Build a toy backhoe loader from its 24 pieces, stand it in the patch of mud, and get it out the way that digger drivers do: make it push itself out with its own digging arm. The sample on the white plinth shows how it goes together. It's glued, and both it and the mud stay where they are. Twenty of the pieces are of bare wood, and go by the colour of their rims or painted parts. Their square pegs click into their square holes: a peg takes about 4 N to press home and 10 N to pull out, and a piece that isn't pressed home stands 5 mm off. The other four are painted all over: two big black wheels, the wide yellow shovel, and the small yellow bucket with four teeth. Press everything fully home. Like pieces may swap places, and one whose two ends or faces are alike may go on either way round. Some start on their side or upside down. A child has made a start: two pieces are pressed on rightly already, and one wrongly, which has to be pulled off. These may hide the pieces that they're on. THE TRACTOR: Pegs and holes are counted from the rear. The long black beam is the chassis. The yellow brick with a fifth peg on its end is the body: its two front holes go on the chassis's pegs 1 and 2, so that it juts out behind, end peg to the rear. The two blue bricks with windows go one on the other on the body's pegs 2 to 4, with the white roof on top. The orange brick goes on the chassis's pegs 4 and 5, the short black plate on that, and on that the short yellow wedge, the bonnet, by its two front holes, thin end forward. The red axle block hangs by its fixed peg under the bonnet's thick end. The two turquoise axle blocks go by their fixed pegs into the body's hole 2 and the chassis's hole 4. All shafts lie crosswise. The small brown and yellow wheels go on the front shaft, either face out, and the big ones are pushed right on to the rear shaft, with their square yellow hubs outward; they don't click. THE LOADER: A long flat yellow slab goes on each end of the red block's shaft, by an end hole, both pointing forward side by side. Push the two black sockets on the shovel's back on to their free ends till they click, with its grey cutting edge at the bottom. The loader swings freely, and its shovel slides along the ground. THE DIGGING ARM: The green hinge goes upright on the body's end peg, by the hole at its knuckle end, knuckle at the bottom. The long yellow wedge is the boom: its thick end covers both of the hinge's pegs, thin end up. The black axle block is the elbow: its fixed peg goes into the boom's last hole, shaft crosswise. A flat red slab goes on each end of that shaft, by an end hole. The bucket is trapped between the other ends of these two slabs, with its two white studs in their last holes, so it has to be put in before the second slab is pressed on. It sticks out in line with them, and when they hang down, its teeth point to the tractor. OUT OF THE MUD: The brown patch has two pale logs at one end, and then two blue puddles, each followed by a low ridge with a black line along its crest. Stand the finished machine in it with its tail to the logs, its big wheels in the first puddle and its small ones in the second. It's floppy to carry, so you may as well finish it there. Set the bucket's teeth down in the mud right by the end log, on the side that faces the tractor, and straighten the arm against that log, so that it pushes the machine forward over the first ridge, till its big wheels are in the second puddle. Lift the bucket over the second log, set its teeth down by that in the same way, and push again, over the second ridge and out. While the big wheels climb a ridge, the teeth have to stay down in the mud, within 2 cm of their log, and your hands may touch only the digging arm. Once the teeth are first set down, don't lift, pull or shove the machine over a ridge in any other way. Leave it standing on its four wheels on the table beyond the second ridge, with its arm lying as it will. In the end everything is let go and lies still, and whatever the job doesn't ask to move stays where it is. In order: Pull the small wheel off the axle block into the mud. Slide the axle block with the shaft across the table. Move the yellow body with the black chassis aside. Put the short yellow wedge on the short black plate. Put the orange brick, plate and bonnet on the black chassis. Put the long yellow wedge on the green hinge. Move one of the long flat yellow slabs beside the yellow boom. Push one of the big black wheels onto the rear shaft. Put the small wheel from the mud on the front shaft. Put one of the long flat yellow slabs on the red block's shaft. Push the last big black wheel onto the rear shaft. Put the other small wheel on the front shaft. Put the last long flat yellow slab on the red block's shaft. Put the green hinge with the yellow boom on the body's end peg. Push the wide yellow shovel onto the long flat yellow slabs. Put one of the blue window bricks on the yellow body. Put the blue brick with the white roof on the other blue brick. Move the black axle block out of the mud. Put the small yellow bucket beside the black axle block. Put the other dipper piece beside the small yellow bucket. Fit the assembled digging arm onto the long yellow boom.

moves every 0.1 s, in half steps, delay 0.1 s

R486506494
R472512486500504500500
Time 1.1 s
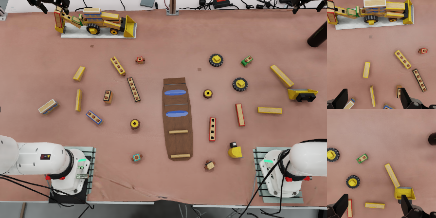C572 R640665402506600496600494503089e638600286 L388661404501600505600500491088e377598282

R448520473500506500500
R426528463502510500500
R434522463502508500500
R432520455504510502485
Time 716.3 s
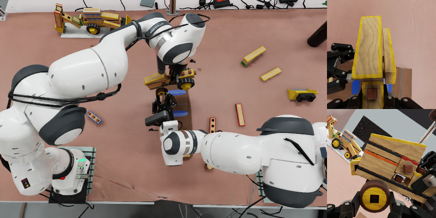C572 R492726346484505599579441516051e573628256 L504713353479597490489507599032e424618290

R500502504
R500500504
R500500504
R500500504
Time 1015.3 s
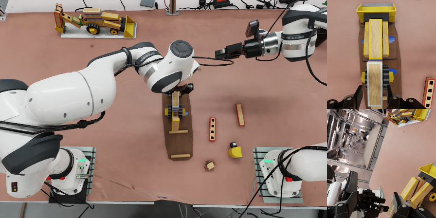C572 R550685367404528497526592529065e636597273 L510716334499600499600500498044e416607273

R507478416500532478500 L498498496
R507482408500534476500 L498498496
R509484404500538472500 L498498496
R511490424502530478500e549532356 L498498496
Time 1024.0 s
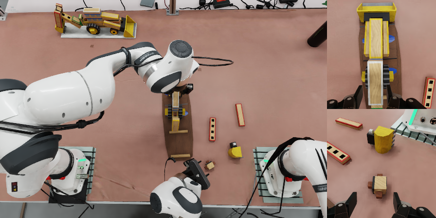C572 R544753254562571534548500412065e604663186 L510716334500600499600500498044e416607273

R530540518
R528542520
R522536520
R516530518
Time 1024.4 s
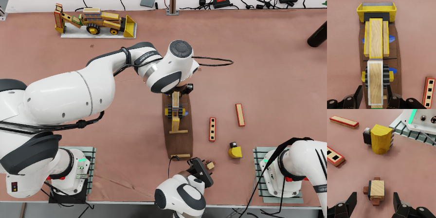C572 R549757256563571532546499411065e605663186 L510716334500600499600500498044e416607273

R512526516
R508526516
R506522514
R504522516
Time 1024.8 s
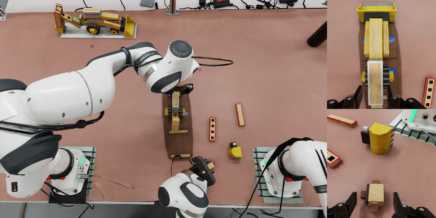C572 R552760257563571532546498411065e607664185 L510716334500600499600500498044e416607273

R504522516
R502520514
R502520514
R498516512
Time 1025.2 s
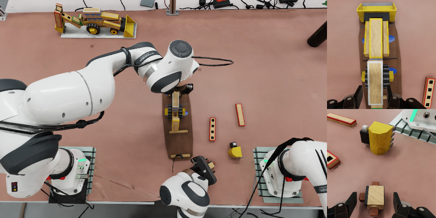C572 R553761257563571531546498411065e607664185 L510716334500600499600500498044e416607273

R496514512
R494512512
R494512512
R496512510
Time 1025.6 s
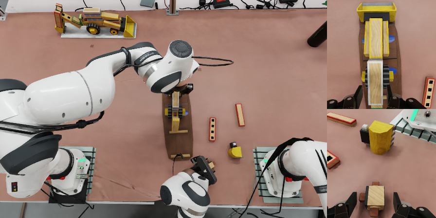C572 R554762258563571532546498411065e607664185 L510716334500600499600500498044e416607273

R498508510
R498506508
R498502506
hold
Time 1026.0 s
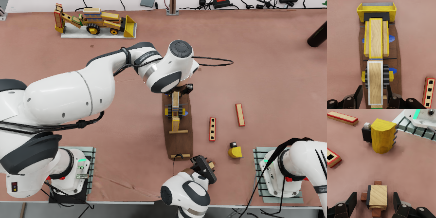C572 R553763259562571533548500412065e607665185 L510716334500600499600500498044e416607273

hold
R498498496
R498498496
R498498496
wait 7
R500498498
R498496498
R500496498498500498460
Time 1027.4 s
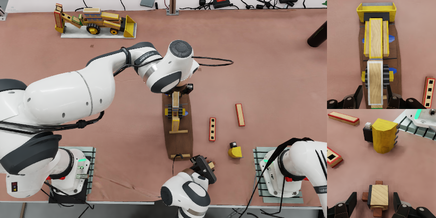C572 R553763259562571534548500412065e608666184 L510716334500600499600500498044e416607273

R500498498498500498460
R502498498498500498460
R502498500498502498460
R502498500498502498460
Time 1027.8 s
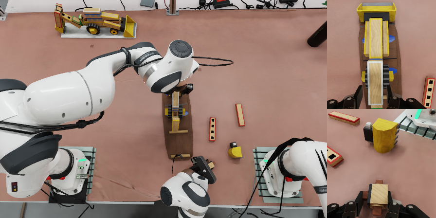C572 R553763259561571534548500412043e608666184 L510716334500600499600500498044e416607273

R502498500498502498460
R502498500498502498460
hold
hold
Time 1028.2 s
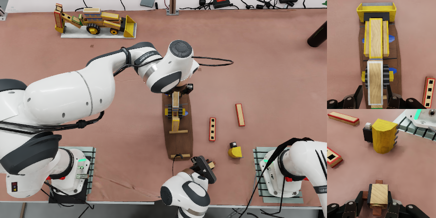C572 R553763259562571534548500412043e607666184 L510716334500600499600500498044e416607273

hold
hold
hold
hold
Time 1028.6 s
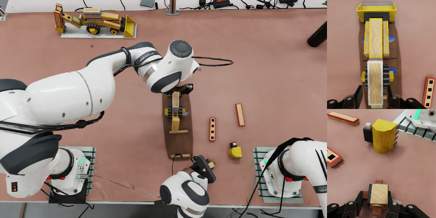C572 R553763259562571533547499412043e607666185 L510716334500600499600500498044e416607273

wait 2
R502482498
R502464498
R506432500500498502490
R512406500498496502490
R546394506486488510490
R580396511474482518490
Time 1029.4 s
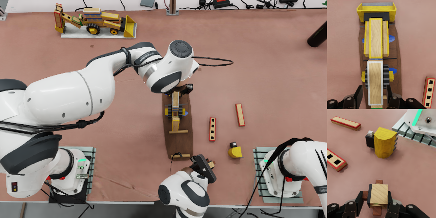C572 R551754259561572532548499412043e609663184 L510716334500600499600500498044e416607273

R602410519466478524490
R610428525462476528490e650362515
R598450527458476528490e636368529
R584464527456476528490
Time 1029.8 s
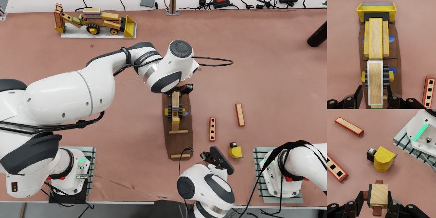C572 R559740261551582527556492417043e622652183 L510716334500600499600500498044e416607273

R568474529456476528490
R552480531456476530490
R538486530458476532490
R528490528458478534490
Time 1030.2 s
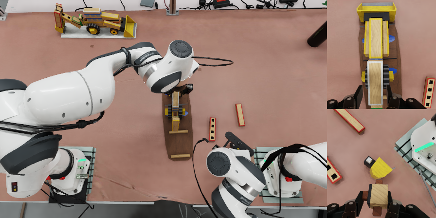C572 R570733266538592512568482428043e637637188 L510716334500600499600500498044e416607273

R520494530458478534490e525428552
R514496530458478532490e507424558
R506500530458478532490
R500504528458478532490
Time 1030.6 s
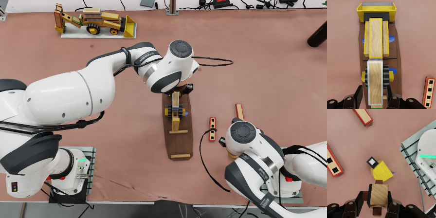C572 R574729272521597493580478444043e640627195 L510716334500600499600500498044e416607273

R490508532458480532490
R484510536456480532490
R476514540456480532490
R470516540456480532490
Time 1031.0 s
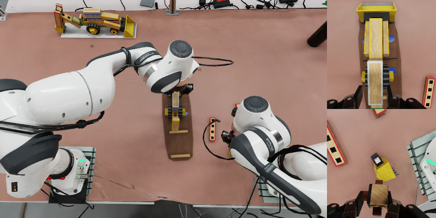C572 R575729276509596474589480460043e634615206 L510716334500600499600500498044e416607273

R458518542454480530490
R450518541454480530490
R440526545454478528490
R432534549454476528490
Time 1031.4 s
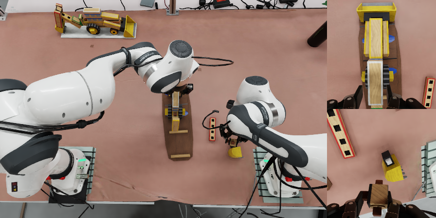C572 R572731282499589454595487473043e625603229 L510716334500600499600500498044e416607273

R422544547456478528490
R416548541460480526490
R420542529466484522490
R434542519476488518490
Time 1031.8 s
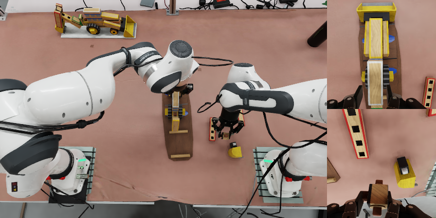C572 R565736289495578437599494485043e623598267 L510716334500600499600500498044e416607273

R450542511486492512490
R466540510494494504490
R476534508498494500490
R482528506e490518536
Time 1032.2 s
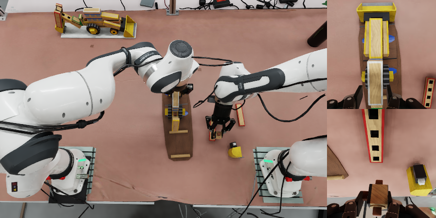C572 R559742291491569428599501489043e627603292 L510716334500600499600500498044e416607273

R484524504504498496490e486514522
R486524502506498496490
R488522500508498496490
R488522502508498496490
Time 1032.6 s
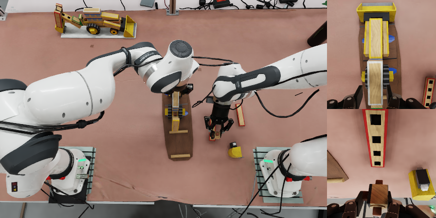C572 R558745291491568427599501489043e626606297 L510716334500600499600500498044e416607273

R490524502506498496490
R492520500506498496490
R492516500506498496490
R492512500506498496490
